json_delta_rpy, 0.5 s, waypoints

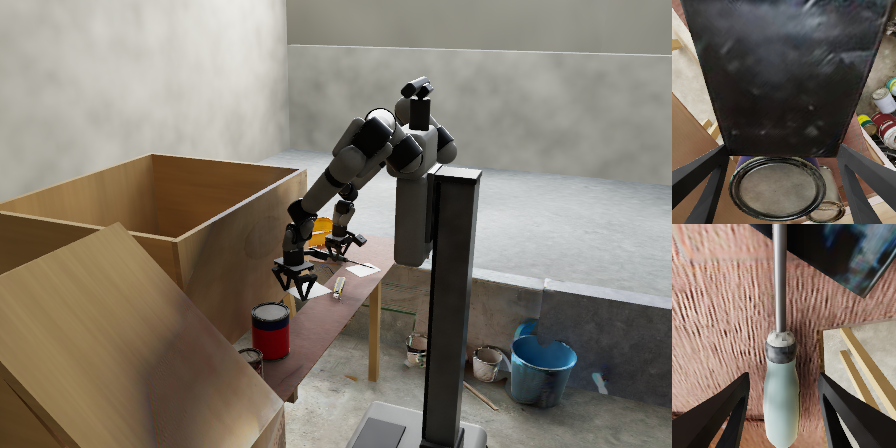R 330 -219 20, 6 -1 -100, 17 99 0, 51. L 223 375 164, -1 -1 -100, -89 46 1, 81. Camera -453 1739 919, 35 -87 -34, -93 -38 0

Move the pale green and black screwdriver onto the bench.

{"right": {"position": {"x": 0.3, "y": -1.4, "z": -0.4}, "rotation": {"roll": -0.1, "pitch": 0.0, "yaw": -0.1}, "grip": 0.17}, "left": {"position": {"x": -0.1, "y": -0.1, "z": -0.3}, "grip": 0.79}}
